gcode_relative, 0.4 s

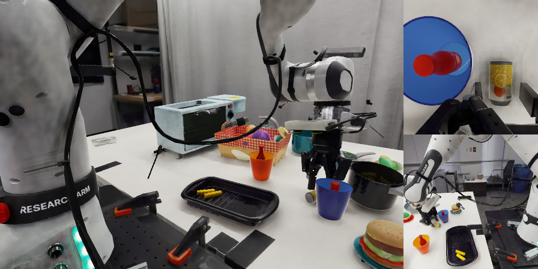R 559 -185 31, -32 -6 -94, 34 92 -18, 50. Camera -70 -396 360, 66 70 -27, 71 -70 -4

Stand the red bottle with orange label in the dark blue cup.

G91 G1 X7.4 Y0.7 Z15.7 A-3.4 B-3.4 C1.0 S39.7
